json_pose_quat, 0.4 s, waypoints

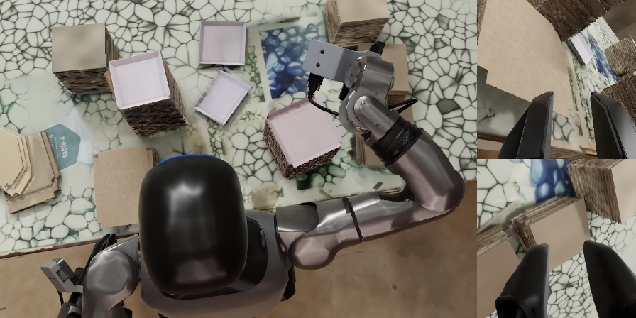R 262 -283 231, 49 -13 -86, 76 -41 50, 21. L 58 191 101, 89 -43 -18, -14 -62 78, 21. Camera -48 -30 948, 25 -4 -97, -17 -99 0
{"right": {"position": [0.262, -0.283, 0.231], "rotation": [0.191, 0.820, 0.508, 0.182], "gripper": 0.021}, "left": {"position": [0.058, 0.191, 0.101], "rotation": [0.402, 0.748, 0.175, 0.499], "gripper": 0.021}}

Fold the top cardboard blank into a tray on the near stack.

{"left": {"position": [0.057, 0.180, 0.077], "rotation": [0.463, 0.678, 0.354, 0.448]}}
